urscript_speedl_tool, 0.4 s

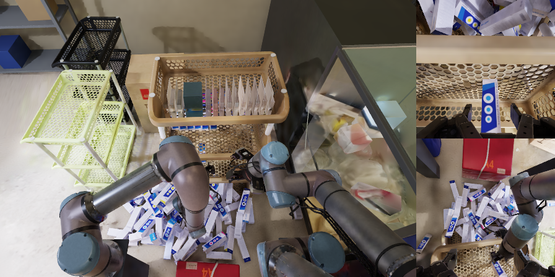R 128 910 399, -25 96 12, -97 -25 -1, 88. L -39 1211 636, -1 59 81, -100 2 -3, 64. Camera 1028, 0 83 56, 100 1 0

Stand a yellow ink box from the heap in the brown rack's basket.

speedl(in_tool([0.000, 0.000, 0.000, 0.00, 0.00, 0.00]), a=5) # right
rq_move(0) # right
speedl(in_tool([0.013, -0.004, -0.051, 0.00, 0.00, 0.00]), a=5) # left
rq_move(68) # left
